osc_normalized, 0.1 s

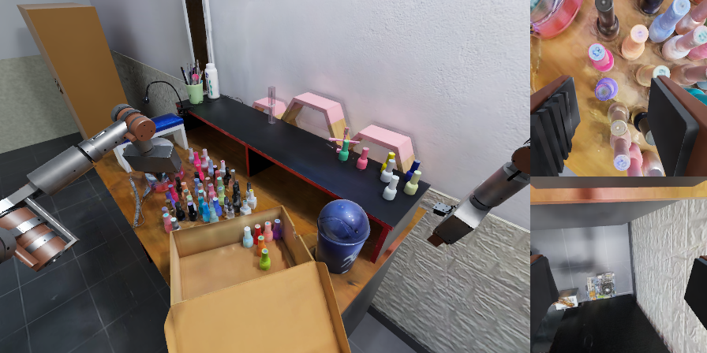R 579 -459 167, 27 -1 -96, 60 -78 17, 72. L 837 339 151, 34 -4 -94, -9 -100 1, 37. Base. Head 0 37. Camera 149 -1 676, 80 0 -61, 0 -100 0

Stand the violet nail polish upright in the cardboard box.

[0.000, 0.000, 0.000, 0.000, 0.000, 0.000, -1.00, 0.006, 0.023, -0.061, 0.001, 0.005, 0.007, -0.04, 0.000, 0.000, 0.000, 0.000, 0.000]
